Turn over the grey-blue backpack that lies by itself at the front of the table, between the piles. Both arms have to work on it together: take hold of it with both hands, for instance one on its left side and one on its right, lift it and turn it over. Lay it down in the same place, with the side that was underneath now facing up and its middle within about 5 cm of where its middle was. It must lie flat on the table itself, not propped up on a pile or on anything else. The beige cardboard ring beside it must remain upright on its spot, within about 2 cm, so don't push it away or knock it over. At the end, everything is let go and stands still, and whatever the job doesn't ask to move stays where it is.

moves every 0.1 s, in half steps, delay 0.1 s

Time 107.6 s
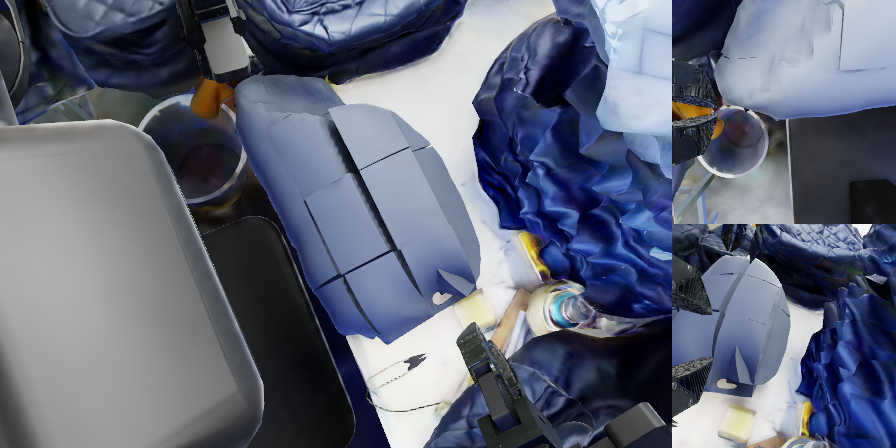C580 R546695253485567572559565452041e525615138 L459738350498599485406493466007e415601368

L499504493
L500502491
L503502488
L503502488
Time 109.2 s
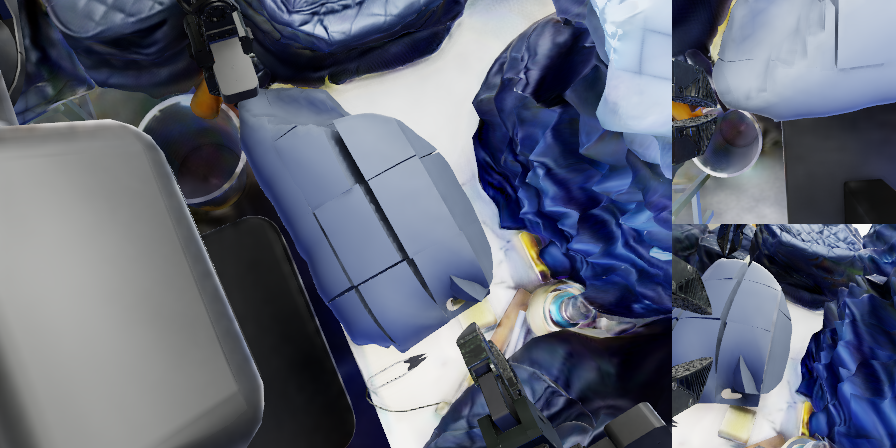C580 R546695253485567572559565452041e525615138 L462739344497599485406492466007e423601370

L504500491
L505498489
L506498487
L506500487
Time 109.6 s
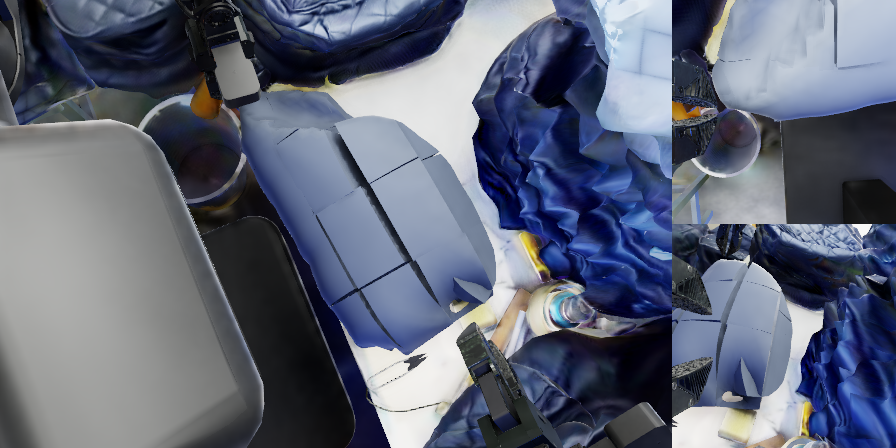C580 R546695253485567572559565452041e525615138 L462739342497599485406492466007e425601371

L505500489
L505500489
L504498491
L504498491
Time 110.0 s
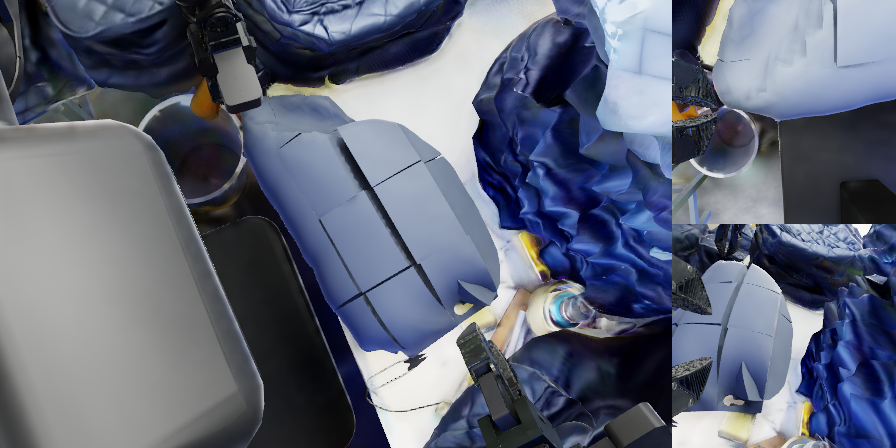C580 R546695253485567572559565452041e525615138 L463739340497599485406492466007e427601371

L503500488
L504500486
L503500488
L503500493
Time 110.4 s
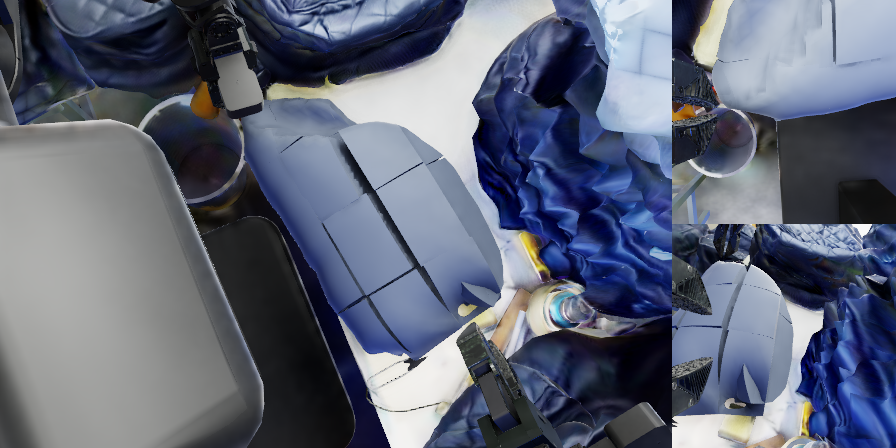C580 R546695253485567572559565452041e525615138 L463739339497599485406492466007e428601371

L502498496
L503498497
hold
hold
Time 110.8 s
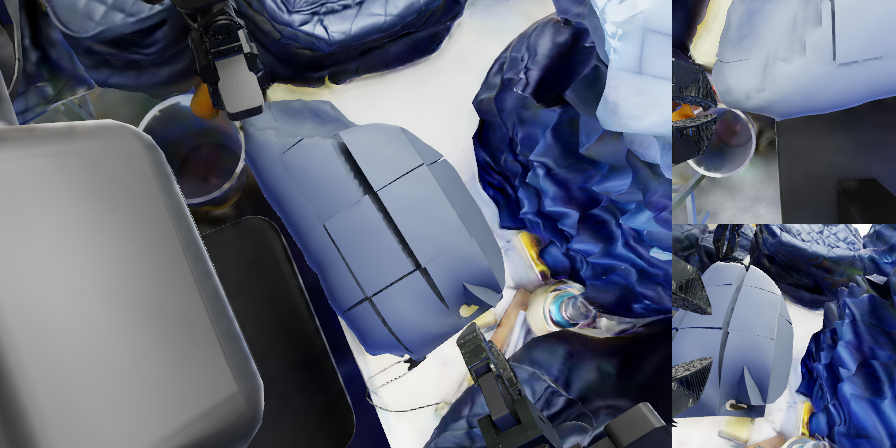C580 R546695253485567572559565452041e525615138 L463739338497599485406492467007e428601371

hold
hold
hold
hold
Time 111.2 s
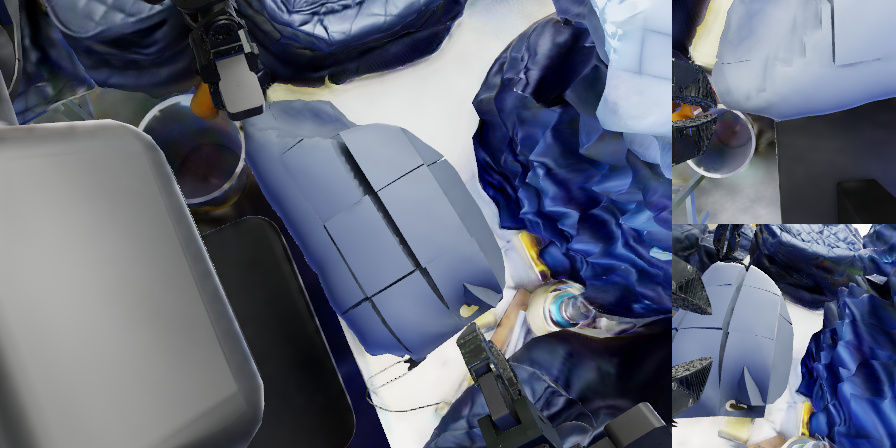C580 R546695253485567572559565452041e525615138 L464739338497599485406492467007e428601371

hold
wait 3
L490498508500500500535
L482494516500500500535
L483494514500498500526
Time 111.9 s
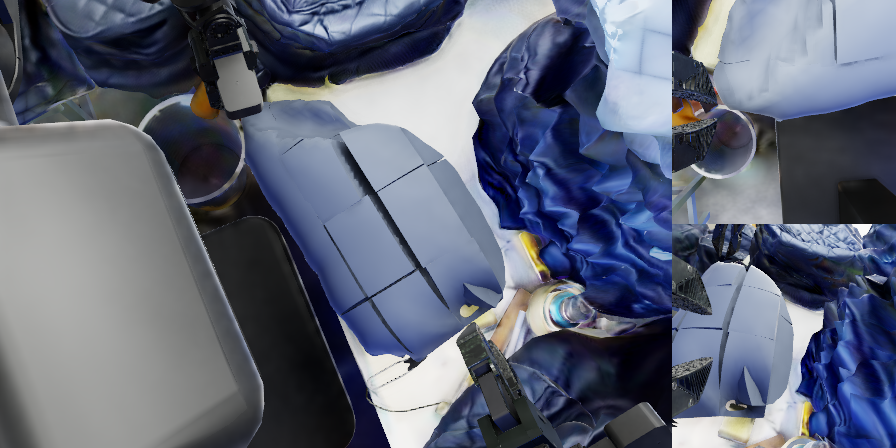C580 R546695253485567572559565452041e525615138 L462738340497599485406492467033e423601370

L482472512500498500510
L474452510
L477426503
L486406498
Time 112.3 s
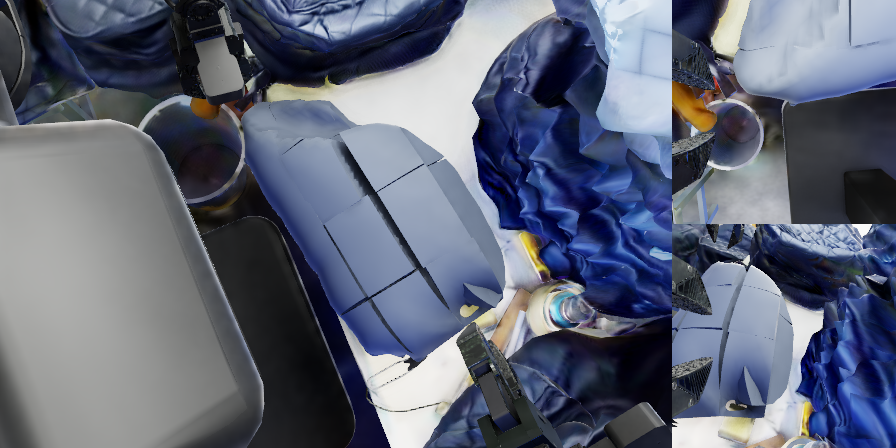C580 R546695253485567572559565452041e525615138 L456726341495599485406491468042e401602361

L499394497500494496500
L499390497
L506396496
L510404498
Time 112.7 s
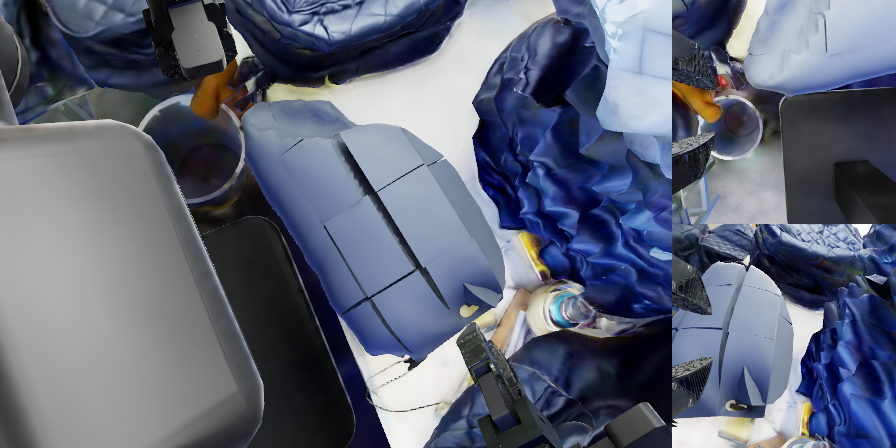C580 R546695253485567572559565452041e525615138 L456707340496599485406491467042e384603350

L510430498
L509454500
L504480502
L501494503
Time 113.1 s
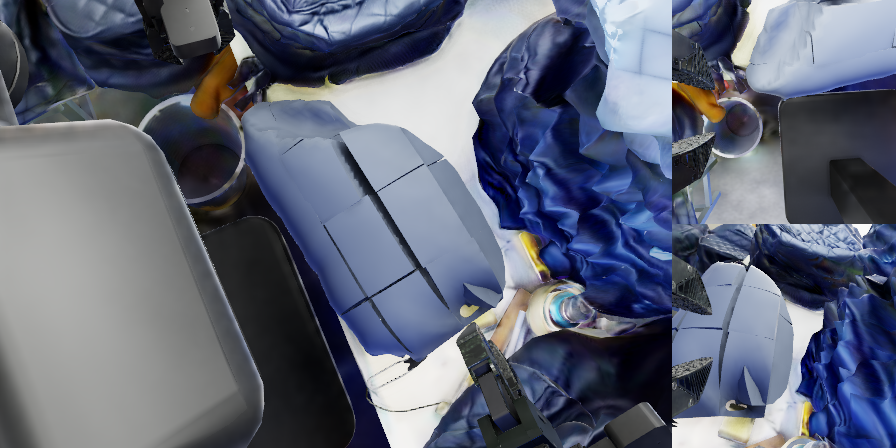C580 R546695253485567572559565452041e525615138 L458697340497599485406492467042e380602347

hold
hold
hold
hold
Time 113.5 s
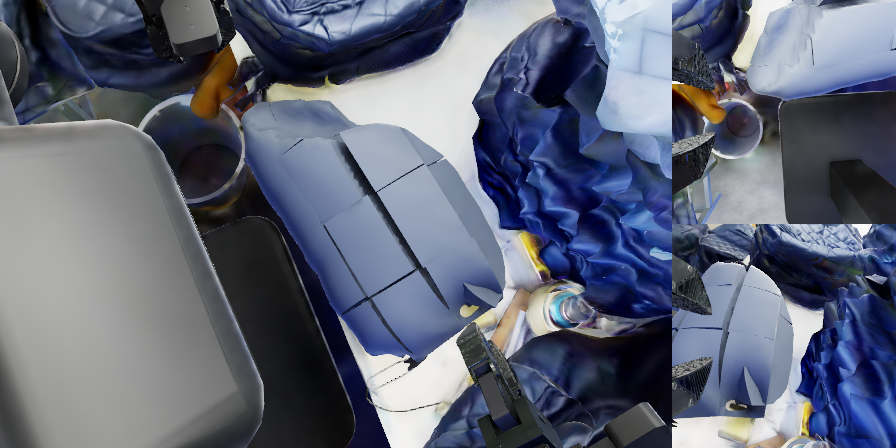C580 R546695253485567572559565452041e525615138 L458697340497599485406493467042e380602346

hold
hold
hold
hold
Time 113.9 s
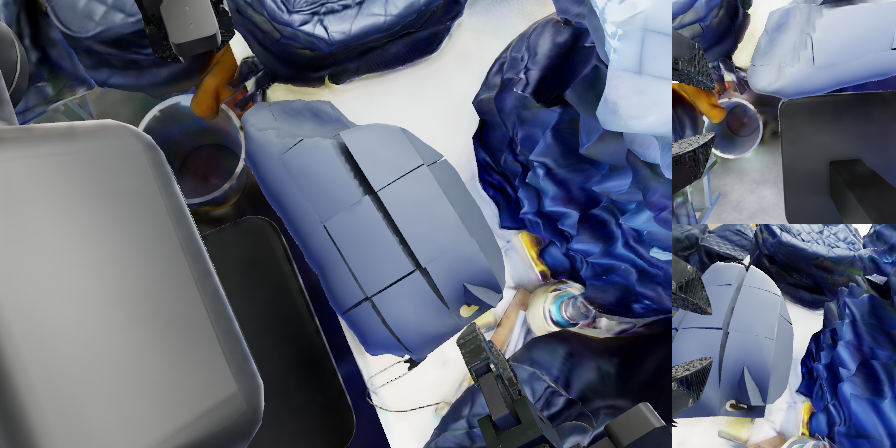C580 R546695253485567572559565452041e525615138 L458697340497599485406492466042e380602346

hold
hold
hold
hold
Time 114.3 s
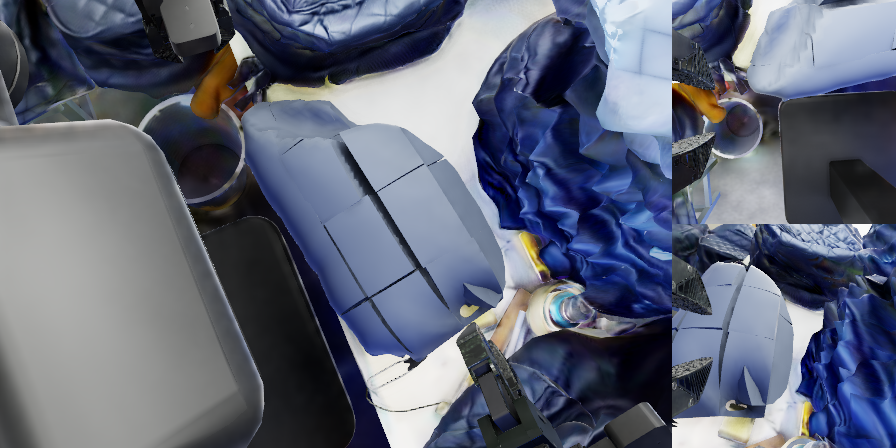C580 R546695253485567572559565452041e525615138 L458697340497599485406492466042e380602346

done
